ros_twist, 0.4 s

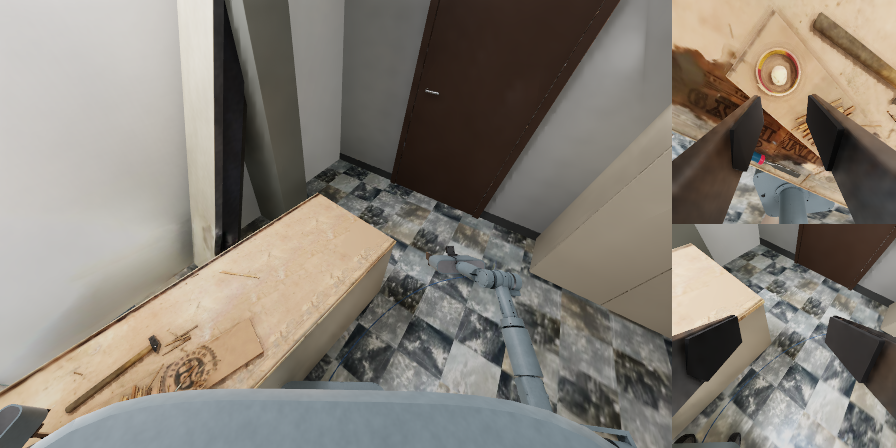R 635 -431 253, 74 -4 -67, -1 -100 5, 88. L 55 765 162, 2 13 -99, 99 -16 0, 42. Base. Camera 72 0 1016, 69 0 -72, 1 -100 1

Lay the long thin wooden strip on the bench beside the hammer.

right_twist: {linear: {x: 0.000, y: 0.000, z: 0.000}, angular: {x: 0.00, y: 0.00, z: 0.00}}
right_gripper: {position: 0.088}
left_twist: {linear: {x: -0.001, y: 0.000, z: 0.000}, angular: {x: 0.00, y: 0.00, z: 0.00}}
left_gripper: {position: 0.041}
cmd_vel: {linear: {x: 0.035, y: -0.031}, angular: {z: 0.000}}
